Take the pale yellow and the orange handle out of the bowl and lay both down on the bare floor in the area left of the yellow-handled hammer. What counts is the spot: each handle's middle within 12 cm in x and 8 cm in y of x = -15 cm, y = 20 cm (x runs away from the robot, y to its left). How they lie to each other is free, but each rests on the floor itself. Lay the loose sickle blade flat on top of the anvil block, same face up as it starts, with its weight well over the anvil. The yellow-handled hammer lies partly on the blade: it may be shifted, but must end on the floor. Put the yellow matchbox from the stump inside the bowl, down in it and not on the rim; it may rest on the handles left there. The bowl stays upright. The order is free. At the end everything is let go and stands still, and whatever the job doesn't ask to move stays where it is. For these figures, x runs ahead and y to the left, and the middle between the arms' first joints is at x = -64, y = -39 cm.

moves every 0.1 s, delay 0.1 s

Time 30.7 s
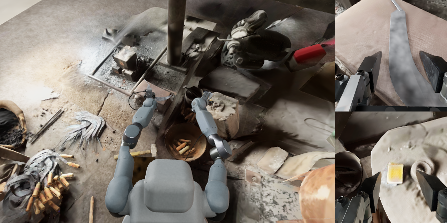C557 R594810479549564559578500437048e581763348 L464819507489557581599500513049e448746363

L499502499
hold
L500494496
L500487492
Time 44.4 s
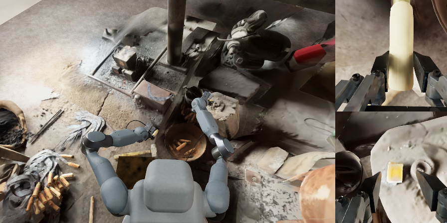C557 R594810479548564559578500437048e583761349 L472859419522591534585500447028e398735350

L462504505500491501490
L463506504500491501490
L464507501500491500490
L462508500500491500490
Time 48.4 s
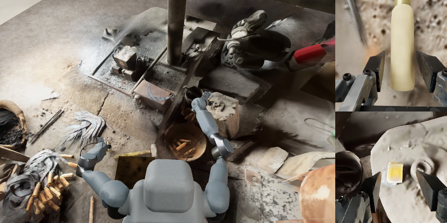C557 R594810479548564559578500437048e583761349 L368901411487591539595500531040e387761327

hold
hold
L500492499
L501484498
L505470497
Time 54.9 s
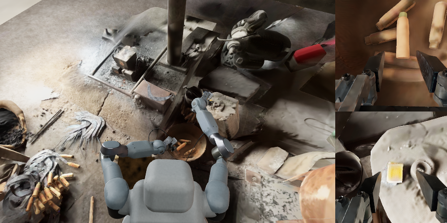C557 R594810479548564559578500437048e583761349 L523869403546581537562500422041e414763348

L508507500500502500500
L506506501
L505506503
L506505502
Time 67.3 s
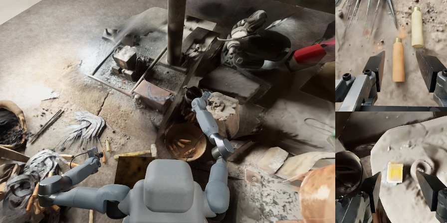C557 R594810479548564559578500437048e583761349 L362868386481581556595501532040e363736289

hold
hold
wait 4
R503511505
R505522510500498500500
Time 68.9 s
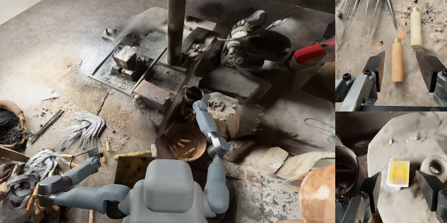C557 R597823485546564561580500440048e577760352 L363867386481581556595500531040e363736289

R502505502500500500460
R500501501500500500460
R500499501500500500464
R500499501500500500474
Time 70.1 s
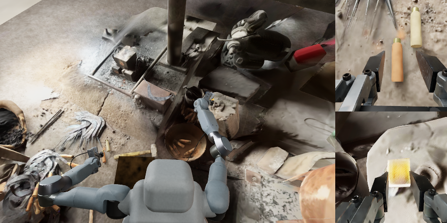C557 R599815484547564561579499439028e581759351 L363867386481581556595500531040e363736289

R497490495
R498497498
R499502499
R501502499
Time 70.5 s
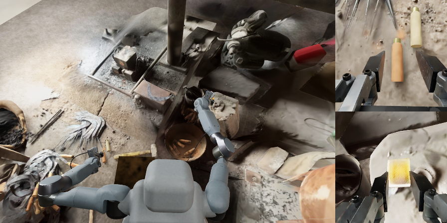C557 R598811482547564561580500440028e584759349 L363867386481581556595500531040e363736289

R502502499
R501502499
R501502499
hold
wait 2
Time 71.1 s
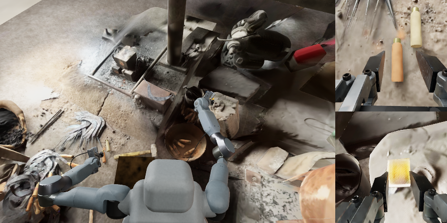C557 R598811482547564561580500439028e585760349 L363867386481581556595500531040e363736289

hold
R494503487
R487505474
R486504480500498500490
R482502481500498501490
R483502474499499501490
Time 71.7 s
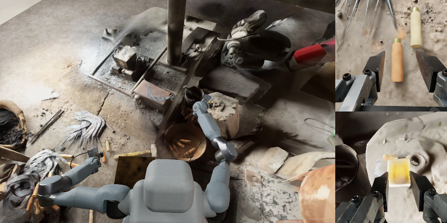C557 R594813474547564561580499439028e589765344 L363867386481581556595500531040e363736289

R479505470
R479505470
R479504469500498501490
R479505470
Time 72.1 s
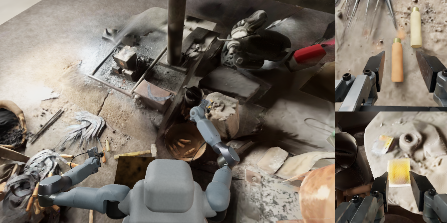C557 R588815462546566560580499440028e593770338 L363867386481581556595500531040e363736289

R480507470500498501490
R479510470
R482511470499498501490
R481514472
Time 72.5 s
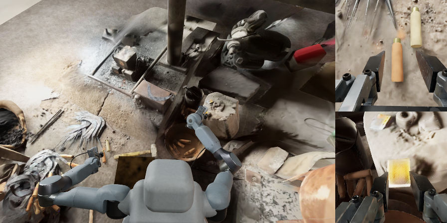C557 R581818451544566560581499441028e596775331 L363867386481581556595500531040e363736289

R483518473499499501490
R483521473498498501490
R485522475e498516483
R485524476e496517482
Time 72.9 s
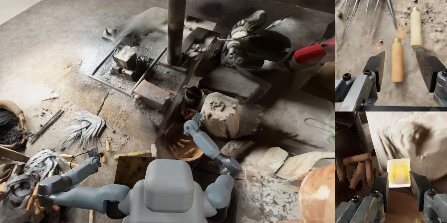C557 R574825440543568560582499443028e597780325 L363867386481581556595500531040e363736289

R484527476499499502490
R484527477498498502490
R486526478
R486526478
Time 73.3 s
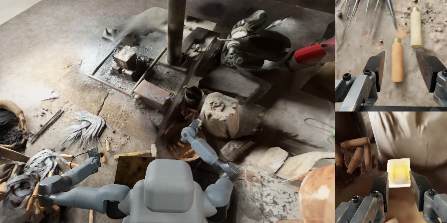C557 R569836432541570559582500443028e596785319 L363867386481581556595500531040e363736289

R485527478499498501490
R483527477498498501490
R486526478e492515482
R485526478499498501490e490516481
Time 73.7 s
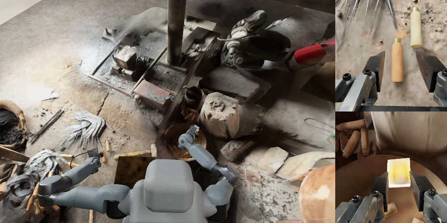C557 R564846423540571559583499445028e595789314 L363867386481581556595500531040e363736289

R484529476498498502490
R486526477
R485526478499499501490
R485529478498498501490
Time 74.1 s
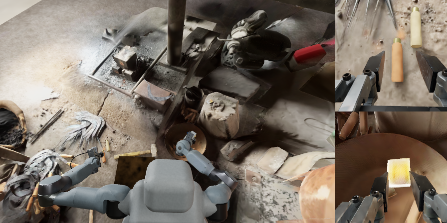C557 R559856415538572558584500446028e593794308 L363867386481581556595500531040e363736289

R487529479
R488531484e487513484
R490535487499499501490e484513484
R492536487498500501477
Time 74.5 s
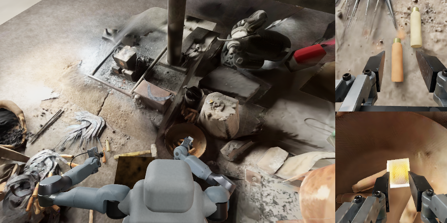C557 R554868408536573558585500448024e589797303 L363867386481581556595500531040e363736289

R498535494499500500478
R497536502500500500478
R500531503500500499478
R500524502
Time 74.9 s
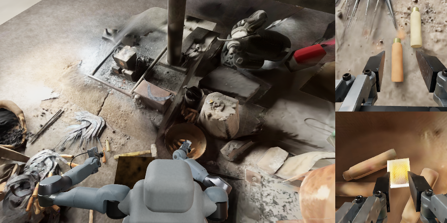C557 R552882407535574557585500448023e584800301 L363867386481581556595500531040e363736289

R500518503
R499516502
R499514502
R499513502
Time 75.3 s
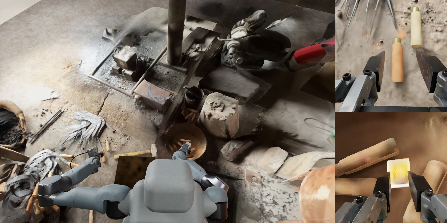C557 R552890407535574557585500448023e581801302 L363867386481581556595500531040e363736289

R499513502
R498508502500500500526
R498502502500500500526
R498499502500500500523
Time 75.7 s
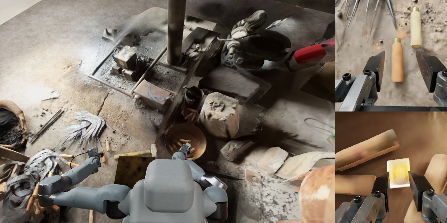C557 R553894407536574557585499448033e579801302 L363867386481581556595500531040e363736289

R498498502500500501507
R498498501
R499499501
hold
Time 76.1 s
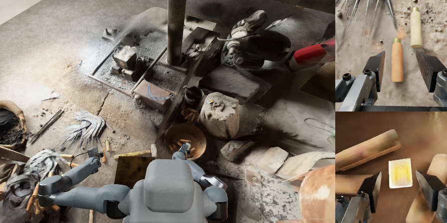C557 R552894407535574557585500448048e579801302 L363867386481581556595500531040e363736289

hold
R500492498
R500484496
R499470493
R498460489
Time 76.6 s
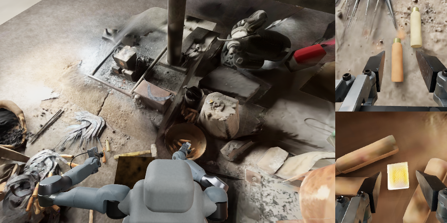C557 R553889406536574557585499447048e581801301 L363867386481581556595500531040e363736289

R496449488
R495444486
R495443487
R495445487e507501484
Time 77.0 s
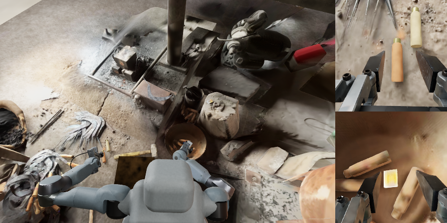C557 R553870401536574556585499447048e589799298 L363867386481581556595500531040e363736289

R495467493e499504487
R496489496
R499500498
hold
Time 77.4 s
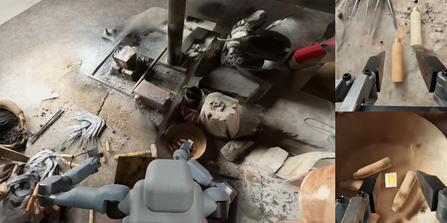C557 R552859399535574557585500448048e590799294 L363867386481581556595500531040e363736289

hold
hold
hold
hold
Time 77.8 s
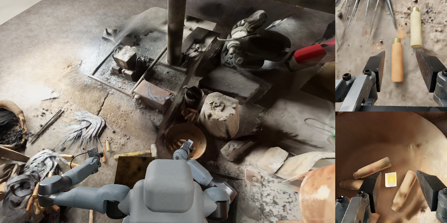C557 R552859399535574557585500448048e590799294 L363867386481581556595500531040e363736289

hold
hold
hold
hold
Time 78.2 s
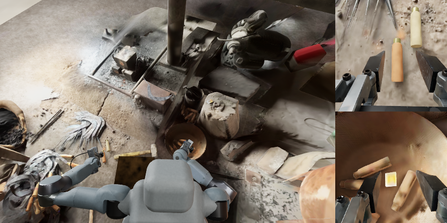C557 R552859399535574557585500448048e590799294 L363867386481581556595500531040e363736289

hold
hold
hold
hold
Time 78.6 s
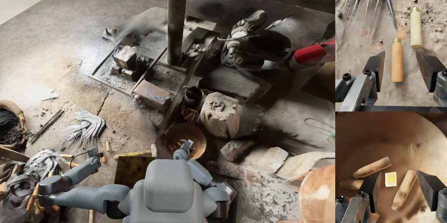C557 R552859399535574557585500448048e590799294 L363867386481581556595500531040e363736289

done
